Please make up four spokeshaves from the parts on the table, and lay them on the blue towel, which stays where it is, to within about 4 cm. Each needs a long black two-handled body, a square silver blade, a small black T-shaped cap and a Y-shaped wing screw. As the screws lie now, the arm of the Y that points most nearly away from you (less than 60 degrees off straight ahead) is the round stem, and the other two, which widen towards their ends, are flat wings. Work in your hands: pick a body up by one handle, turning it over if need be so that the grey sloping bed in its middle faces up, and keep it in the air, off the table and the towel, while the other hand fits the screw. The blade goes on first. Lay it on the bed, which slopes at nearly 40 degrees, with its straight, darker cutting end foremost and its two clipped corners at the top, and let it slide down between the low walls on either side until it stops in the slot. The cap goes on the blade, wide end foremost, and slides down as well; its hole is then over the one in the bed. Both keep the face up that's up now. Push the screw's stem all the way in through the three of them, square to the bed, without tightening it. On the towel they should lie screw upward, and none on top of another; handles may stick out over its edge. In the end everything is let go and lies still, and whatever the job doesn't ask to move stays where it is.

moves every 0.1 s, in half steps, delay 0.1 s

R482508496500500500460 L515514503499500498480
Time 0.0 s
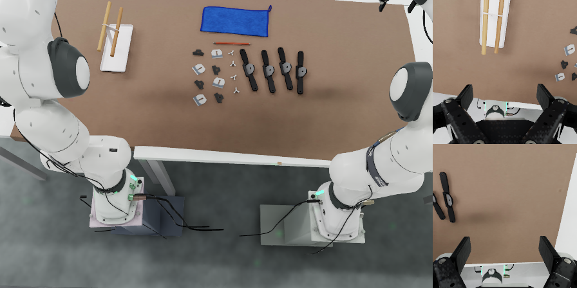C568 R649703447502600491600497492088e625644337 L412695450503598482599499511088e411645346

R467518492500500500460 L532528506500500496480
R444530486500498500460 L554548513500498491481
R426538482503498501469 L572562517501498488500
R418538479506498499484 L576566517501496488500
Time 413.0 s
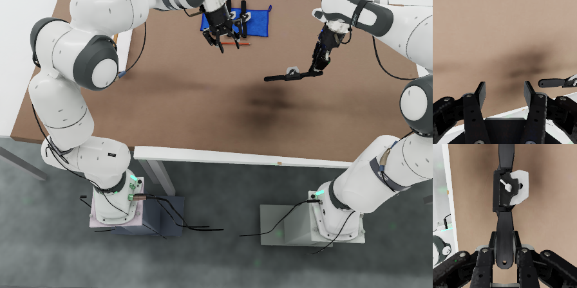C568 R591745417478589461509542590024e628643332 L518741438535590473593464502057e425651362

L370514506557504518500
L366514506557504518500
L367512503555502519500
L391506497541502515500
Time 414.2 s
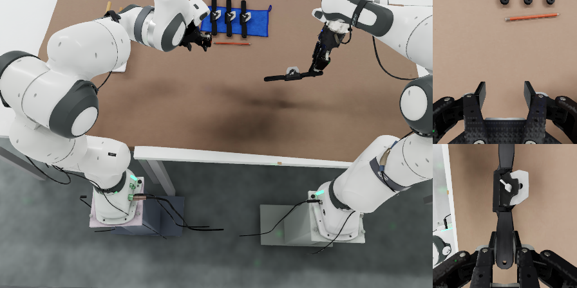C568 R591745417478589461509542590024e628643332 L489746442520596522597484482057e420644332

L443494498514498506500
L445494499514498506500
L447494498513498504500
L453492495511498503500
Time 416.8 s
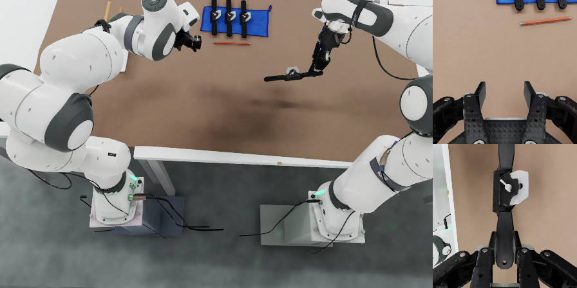C568 R591745417478589461509542590024e628643332 L480746442517594530598488482057e419644324

L504496503
hold
hold
hold
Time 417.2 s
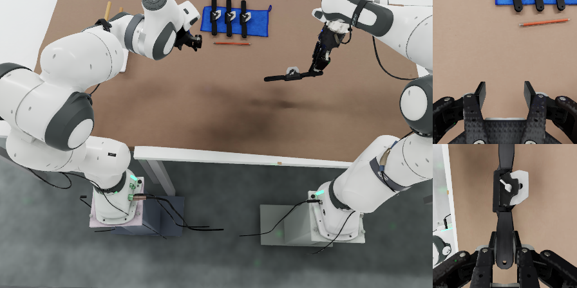C568 R591745417478589461509542590024e627643332 L480745443517594530598488482057e419644325

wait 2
R496500502501502502490e501500497
R486502507505508504490e499498494
R471502517510516511490e497498486
R455504530515526517490e495496478
R441504539519536524490e493496470
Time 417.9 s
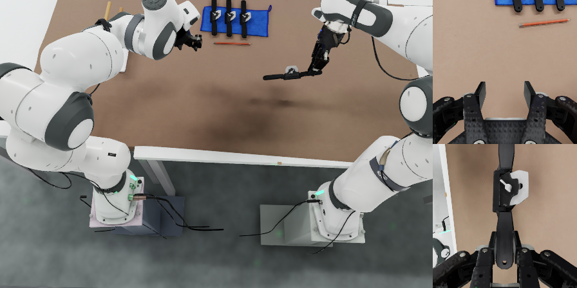C568 R590745418476590464511540591024e627643332 L480745443517594530598488482057e419644325

R442502545522546525490e491494464
R451502550523552524490e487494457
R463502550524556521490e483494453
R480504548523556518490e480494452
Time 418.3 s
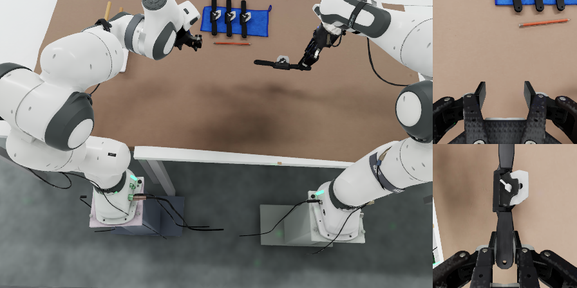C568 R581746426462590480527532591024e624642329 L480745443517594530598488482057e419644325

R495506543521554514490e477496455
R508508538517550511490e476496461
R513508529513542509490e476498467
R514506520510532506490e482498473
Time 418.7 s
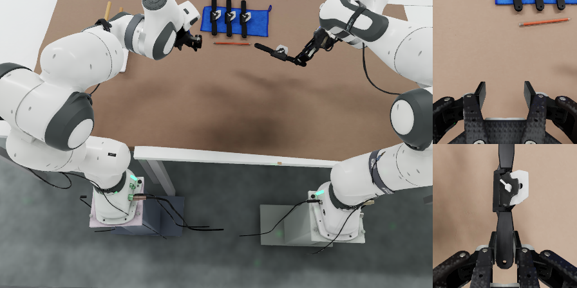C568 R580748433454589499547525585024e621642325 L480745443517594529598488482057e419644325

R510500511507522505490e489500479
R505496506505514506490
R500492504505510506490
R500492504505508504490
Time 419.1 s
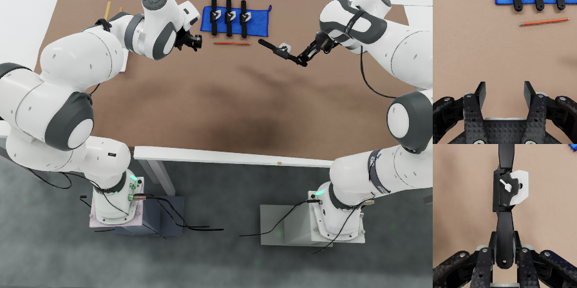C568 R581749435454589504554524581024e619642323 L480745443517594529598488482057e419644325

R500492504505508504490
R499494503503508505490
R501496502503506505490
hold
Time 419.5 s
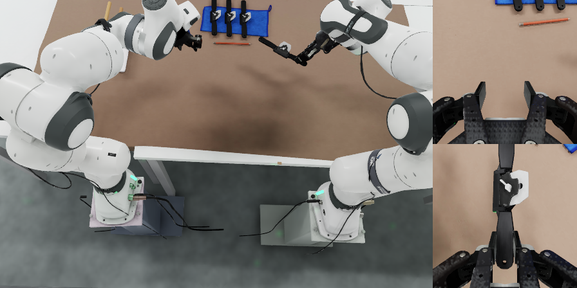C568 R581749435453588506555524580024e619642322 L480745443517594529598488482057e419644325

R491500518502506499490
R479502538503510496490
R465506563504520494490
R454510582504528494490
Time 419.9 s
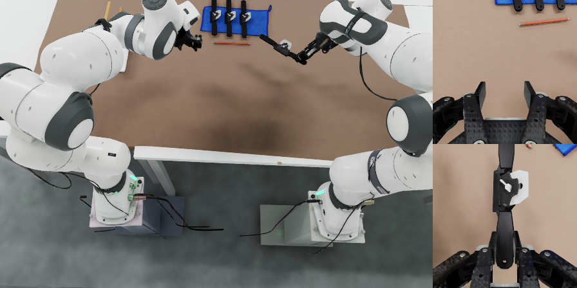C568 R580748438454588512561521576024e618642322 L480745443517594529598488482057e419644325

R452516587502528495490
R449520598499530494490
R449524607498532492490
R453524602498528492490
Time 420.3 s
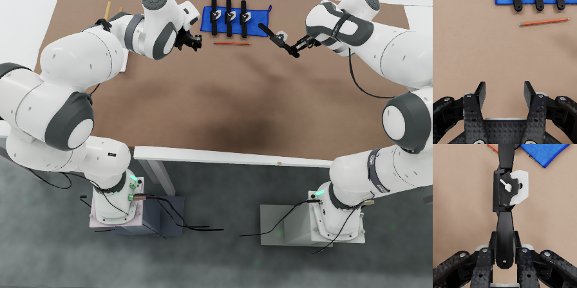C568 R575748446459589521573518566024e617642325 L480745443517594529598488482057e419644325

R448524605500530491490
R447526608502534490490
R453524596502530490490
R447524599503530492490
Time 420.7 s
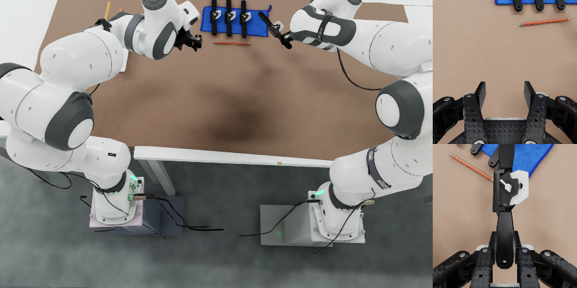C568 R570749458468590529585513552024e615643334 L480745443517594529598488482057e419644325

R447524603503532492490
R453524596501528493490
R451526601503530492490
R453528610502532490490
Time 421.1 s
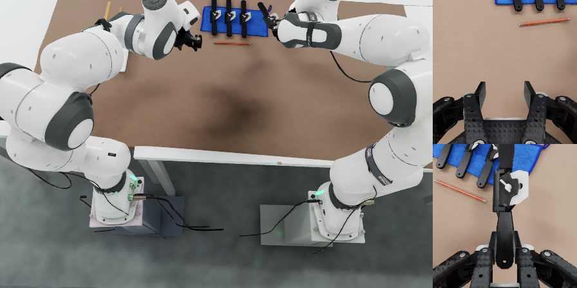C568 R563750469478591536593509535024e613646344 L480745443517594529598488482057e419644325

R457528605503530489490
R454538609503530489490
R455548610503530487490
R462550602501528488490
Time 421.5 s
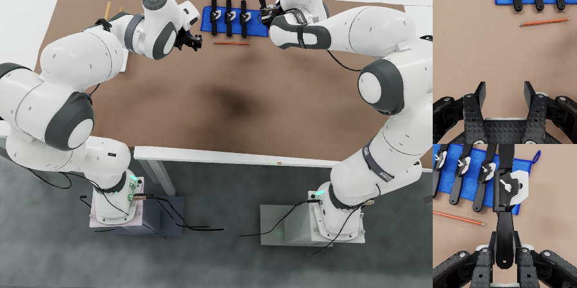C568 R557750479485590541598507520024e610650352 L480745443517594529598488482057e419644325

R469570592502524486490
R476590584501524484490
R484588569501518484490
R490592555502510486490
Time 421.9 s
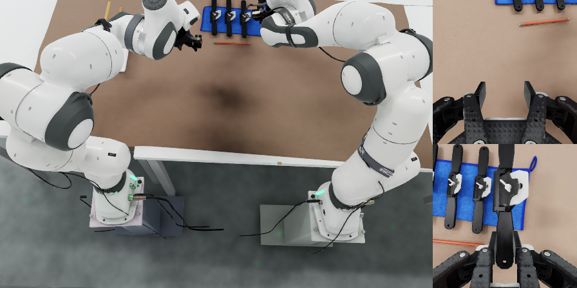C568 R552757488493590543600505506024e604656361 L480745443517594529598488482057e419644325

R496586545503504487490
R503580537503502487490
R503572532503500489490
R502556530503498489490
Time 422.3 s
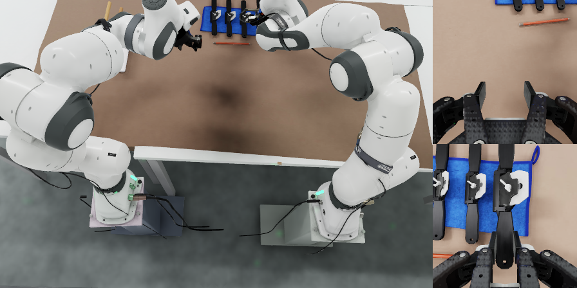C568 R551768490496591542600504501024e600661367 L480745443517594529598488482057e419644325

R499550530504496491490
R499546530506496490490
R499546530505496488490
R500548527503498489490
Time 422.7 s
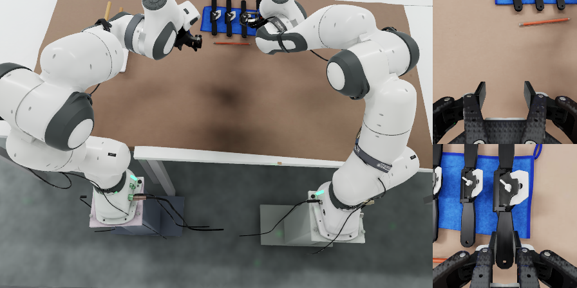C568 R551771491496591542600504501024e600663369 L480745443517594529598488482057e419644325

R499548525503498489490
R498546528504496491490
R500546527506496490490
R500540527505496488490
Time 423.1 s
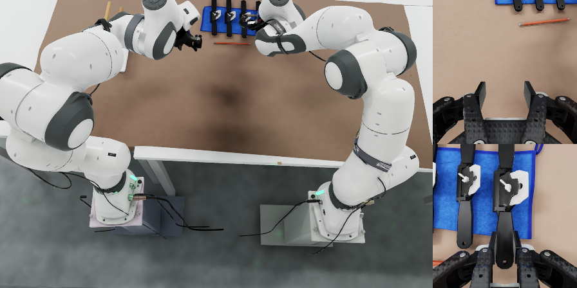C568 R551774491496591542600504501024e599664370 L480745443517594529598488482057e419644325

R502536526503496489490
R499530525503496489490
R499528525504496491490
R499528525504496491490
